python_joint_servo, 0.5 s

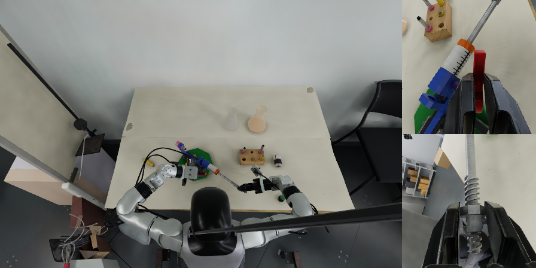R joints -43 -89 55 3 95 46 66, 209 -141 105, 3 93 -36, 39 -34 -85, 23. L joints -71 79 -59 -22 -50 10 -41, 264 35 153, 11 -80 -59, -93 13 -34, 9. Camera -96 17 1053, 53 1 -85, -3 -100 -3
right.servo_j([-0.756, -1.552, 0.954, 0.047, 1.659, 0.808, 1.160])
right.gripper.move(0.023)
left.servo_j([-1.241, 1.377, -1.032, -0.382, -0.870, 0.175, -0.708])
left.gripper.move(0.009)

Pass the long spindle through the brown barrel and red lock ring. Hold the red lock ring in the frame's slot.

right.servo_j([-0.818, -1.483, 0.949, 0.068, 1.684, 0.860, 1.089])
right.gripper.move(0.000)
left.servo_j([-1.298, 1.298, -1.043, -0.265, -0.710, 0.055, -0.858])
left.gripper.move(0.000)
